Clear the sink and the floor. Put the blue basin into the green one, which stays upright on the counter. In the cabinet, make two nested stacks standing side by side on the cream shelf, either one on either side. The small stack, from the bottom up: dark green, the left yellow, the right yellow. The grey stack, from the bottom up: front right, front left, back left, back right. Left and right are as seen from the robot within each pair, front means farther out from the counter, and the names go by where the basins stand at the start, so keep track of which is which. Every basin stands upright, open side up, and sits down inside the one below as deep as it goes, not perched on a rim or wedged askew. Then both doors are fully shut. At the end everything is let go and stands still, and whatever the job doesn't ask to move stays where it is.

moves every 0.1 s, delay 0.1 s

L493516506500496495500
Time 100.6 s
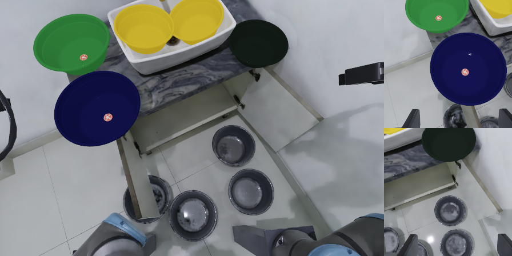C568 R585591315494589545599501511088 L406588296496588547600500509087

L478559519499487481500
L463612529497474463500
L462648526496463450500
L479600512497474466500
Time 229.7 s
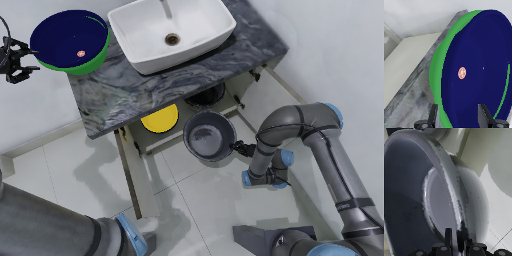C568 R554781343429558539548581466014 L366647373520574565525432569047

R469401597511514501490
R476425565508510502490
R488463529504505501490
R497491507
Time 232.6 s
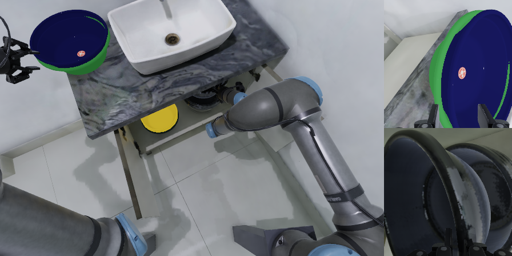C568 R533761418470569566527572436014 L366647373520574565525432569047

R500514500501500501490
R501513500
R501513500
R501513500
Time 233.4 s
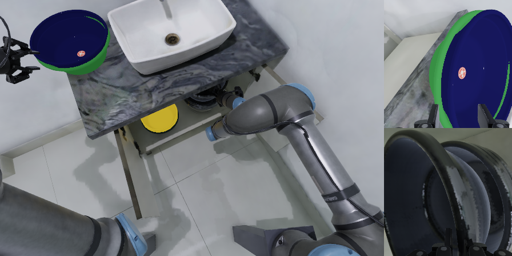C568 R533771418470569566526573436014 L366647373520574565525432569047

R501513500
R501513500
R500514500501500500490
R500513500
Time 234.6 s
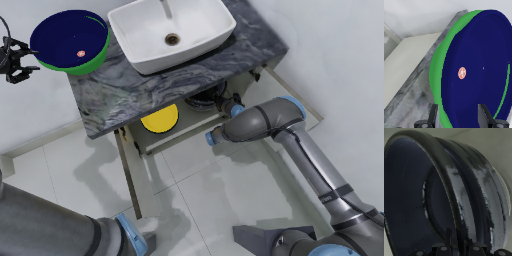C568 R533786417469567567526574438014 L366647373520574565525432569047

R501503500501500500517
R501500499501500500517
R502497498501500500517
R502497496500500500509
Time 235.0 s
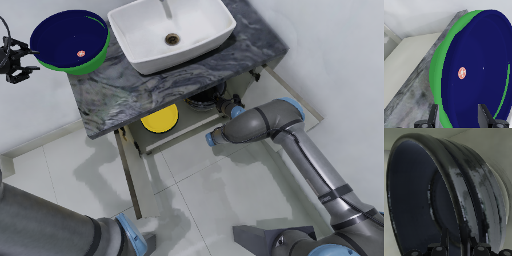C568 R534788417469567568526575439026 L366647373520574565525432569047

R502494497500500500507
R501492498500500500508
R501493498500500500507
R501493498
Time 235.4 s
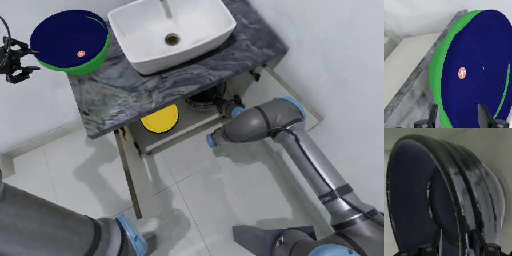C568 R534787415469567567526574438038 L366647373520574565525432569047

R503491496501500500510
R504488493501500500510
R504487492501500500510
R504486492
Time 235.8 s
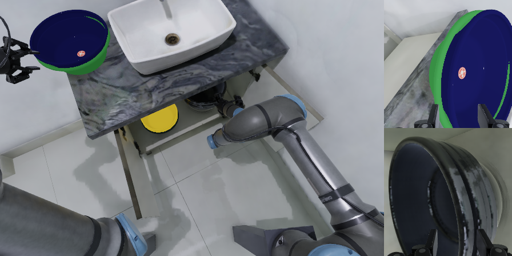C568 R535784412469567568526574438048 L366647373520574565525432569047

R504487492
R505486492
R505487492
R505487492
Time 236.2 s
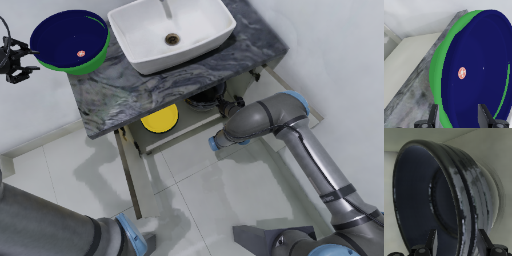C568 R537781409469567568526574438048 L366647373520574565525432569047

R502491495
R501494500
R500497502
R500497502
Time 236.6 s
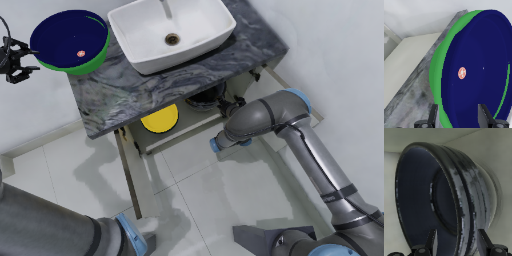C568 R538778407469567568526575439048 L366647373520574565525432569047

R499497502
R499497502
R500498501
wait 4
R500499500499501501500
R502495502498503501500
R505491503497506503500
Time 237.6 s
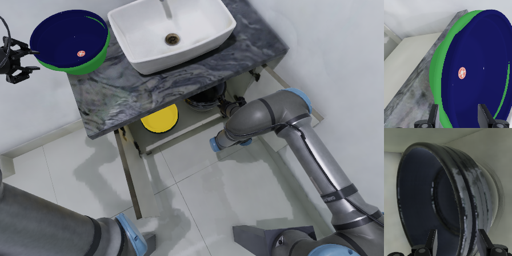C568 R538778407469567568525574438048 L366647373520574565525432569047

R509485505496509504500
R512480506494512506500
R516475507493515506500
R519471506492517507500
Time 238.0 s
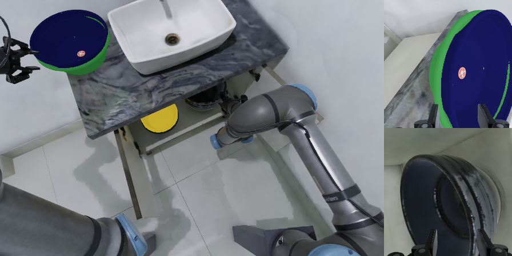C568 R541772409473569567513572431048 L366647373520574565525432569047

R521467505492520508500
R524463503492522510500
R526460501492524510500
R530457498492525511500
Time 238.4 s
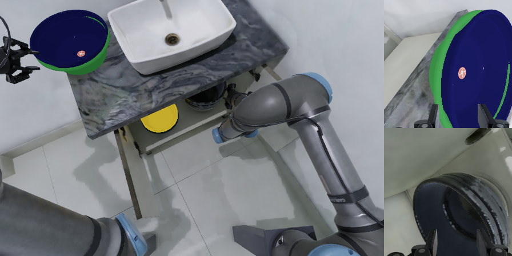C568 R549759411483574565487564424048 L366647373520574565525432569047

R532455495492527511500
R534454491492528511500
R535453487493529510500
R537452482494530510500
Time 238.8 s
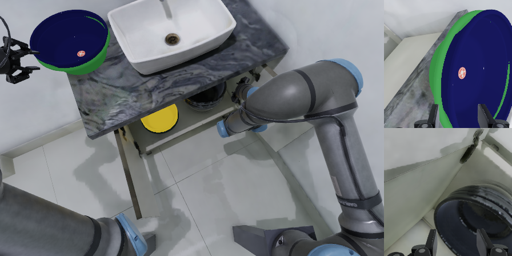C568 R561743408494579561453552429048 L366647373520574565525432569047

R539453478496531510500
R540454475496531510500
R540455472497530509500
R539456470498530509500
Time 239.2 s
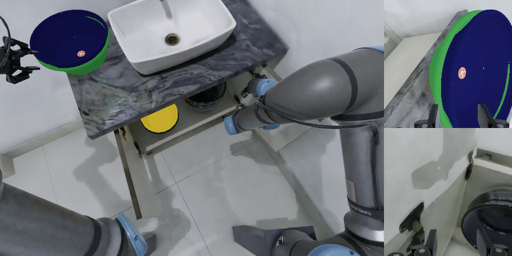C568 R576726400507582556423540451048 L366647373520574565525432569047

R538459467500529508500
R537462466501528507500
R536465465501526506500
R534468465501524505500
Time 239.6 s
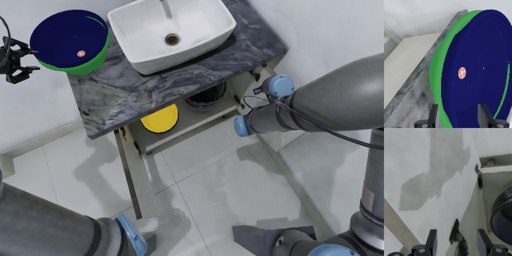C568 R589711388518584551407531483048 L366647373520574565525432569047

R531472466502522505500
R528476468502520504500
R525480472502518503500
R521483475502516502500
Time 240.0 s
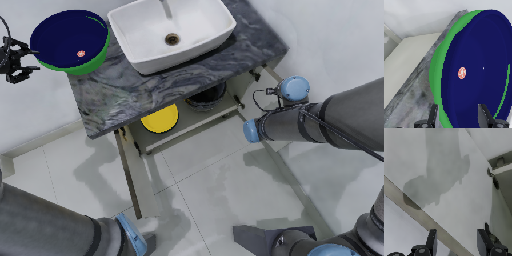C568 R601700375527584547404525510048 L366647373520574565525432569047

R517487480502513502500
R512490485501509502500
R507495491501505501500
R503498496
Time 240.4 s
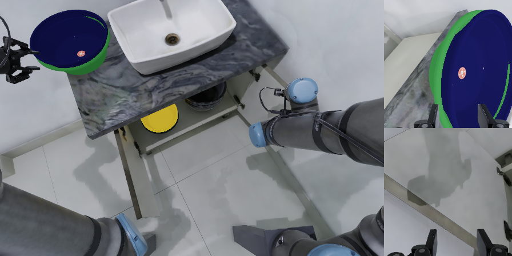C568 R606696369531584544406522525048 L366647373520574565525432569047

hold
hold
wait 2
R500502504500502501500
R500505517500508505500
